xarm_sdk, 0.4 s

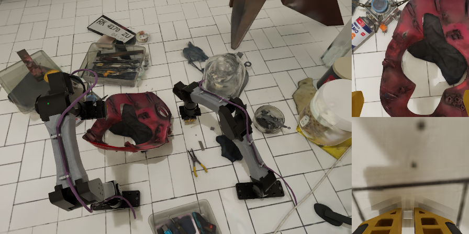R 378 -41 12, -2 0 -100, 3 -100 0, 8. L 274 359 310, 46 1 -89, 3 -100 0, 93. Camera -164 49 984, 50 -2 -87, -7 -100 -2
right.set_servo_cartesian([378.3, -40.6, 12.3, -180.0, 1.0, 2.0])
right.set_gripper_position(69)
left.set_servo_cartesian([274.1, 359.2, 309.8, 179.9, -27.6, 1.8])
left.set_gripper_position(850)

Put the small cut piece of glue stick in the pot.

right.set_servo_cartesian([373.5, -60.5, 70.5, -181.1, 0.3, 4.5])
right.set_gripper_position(20)
left.set_servo_cartesian([273.9, 359.2, 309.9, 179.9, -27.7, 1.9])
